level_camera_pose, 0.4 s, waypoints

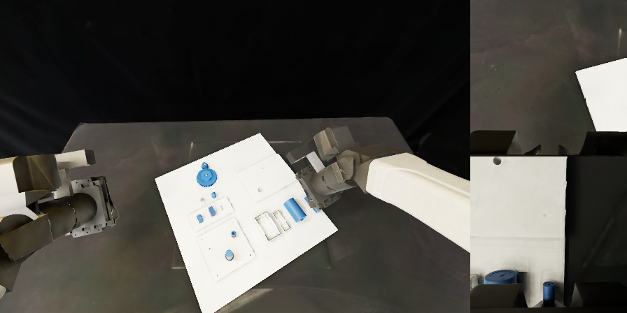R 210 526 195, -14 96 23, 87 0 50, 11. L -284 441 137, -13 82 56, 98 0 22, 21. Camera 553, -1 83 56, 100 1 0
R552631299486596523587500550011 L429610284487582556598500522021

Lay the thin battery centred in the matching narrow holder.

R542619294489597521590500544000 L429610284487582556598501522022
